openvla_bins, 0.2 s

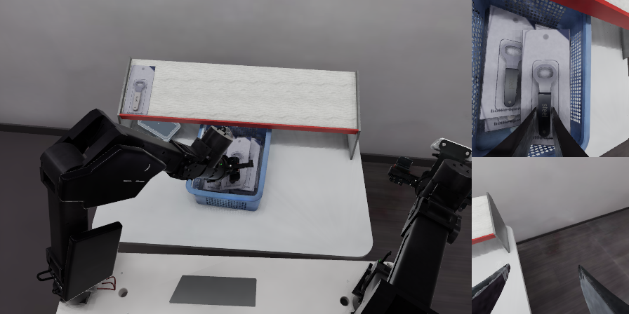R 426 35 867, 38 -34 86, 89 39 -24, 88. L -10 39 1023, 40 11 91, 91 -11 -39, 20. Camera 943, 1 -55 -83

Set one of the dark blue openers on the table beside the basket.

128 128 128 128 128 128 255 138 123 116 131 119 134 0
